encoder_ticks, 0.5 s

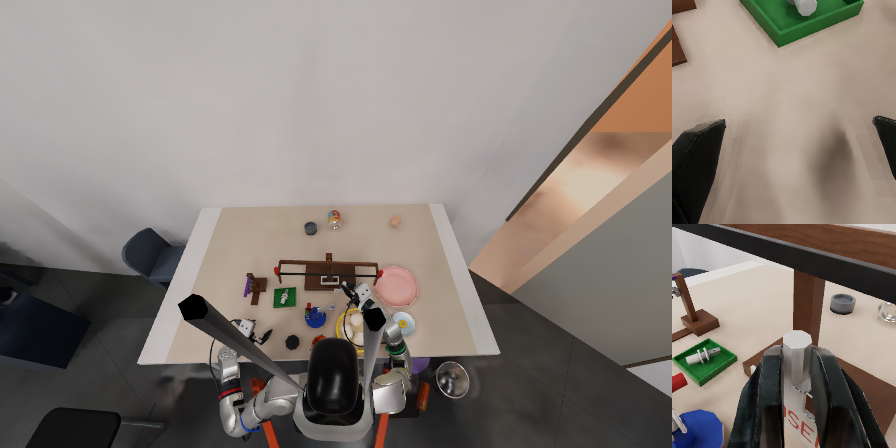R joints -36 -26 3 -31 43 54 11, 347 -21 191, 70 71 -12, 71 -70 -1, 14. L joints 18 45 30 -3 -30 20 -52, 235 303 30, 75 -40 -53, -43 -90 8, 83. Camera -71 -6 1077, 63 2 -78, 3 -100 0
1638,1756,2085,1697,2533,2667,2177,14,2256,2563,2394,2017,1708,2274,1453,83

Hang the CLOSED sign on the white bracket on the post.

1654,1833,2228,1854,2389,2468,2202,0,2256,2563,2394,2017,1708,2274,1453,83
